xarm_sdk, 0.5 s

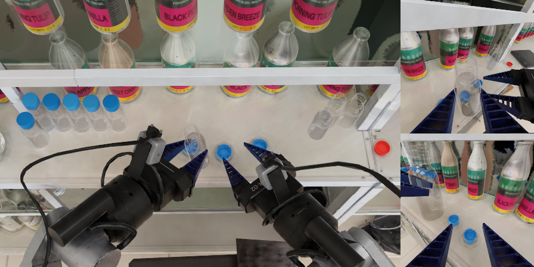R 463 -24 106, 80 55 -24, 57 -82 1, 51. L 461 56 156, 67 -67 -31, -64 -74 20, 39. Camera 139 61 1013, 38 -2 -93, -4 -100 0
right.set_servo_cartesian([463.3, -23.7, 105.7, 176.5, -76.2, 38.2])
right.set_gripper_position(421)
left.set_servo_cartesian([460.7, 55.7, 156.1, 147.0, -68.0, -9.9])
left.set_gripper_position(320)

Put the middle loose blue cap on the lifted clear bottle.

right.set_servo_cartesian([472.1, -21.3, 32.9, 179.2, -77.8, 28.9])
right.set_gripper_position(431)
left.set_servo_cartesian([460.8, 55.7, 156.1, 147.0, -67.9, -9.9])
left.set_gripper_position(0)
